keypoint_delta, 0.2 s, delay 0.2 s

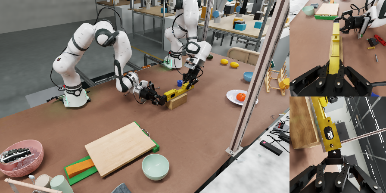R 105 757 1095, 75 -2 -67, -19 -96 -19, 61. L 299 740 1253, -45 82 -36, -62 1 79, 33. Camera 857, -1 55 84, 100 1 0

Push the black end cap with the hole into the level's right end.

R499504504489462487504537504 L500500500521499474480500526
